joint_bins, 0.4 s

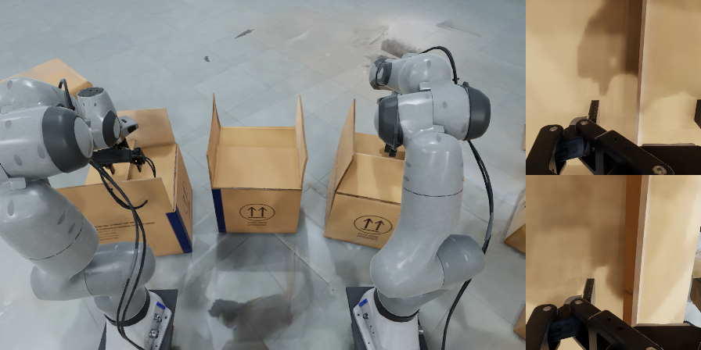R joints 13 30 -30 -95 12 87 -96, 494 -471 373, -55 15 -82, -79 20 57, 88. L joints 9 -3 4 -143 3 140 5, 453 479 348, -1 4 -100, -11 99 4, 88. Camera -296 0 1214, 64 -1 -77, -2 -100 0

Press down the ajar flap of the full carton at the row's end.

132 114 129 101 122 133 131 255 128 138 129 125 118 141 137 255
